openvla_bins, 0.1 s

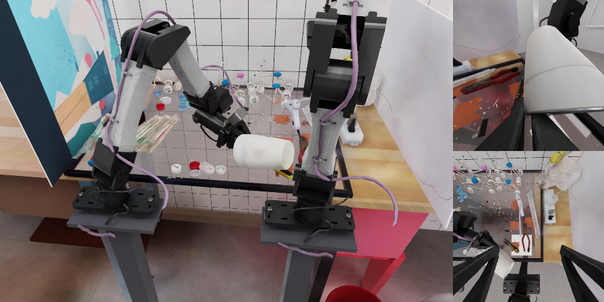R 257 -238 806, 5 39 92, 99 6 -8, 90. L 75 -15 938, 80 52 -29, -57 53 -62, 8. Camera 635, -1 -79 -62

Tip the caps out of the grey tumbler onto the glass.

128 128 128 128 128 128 255 125 117 133 139 118 140 0
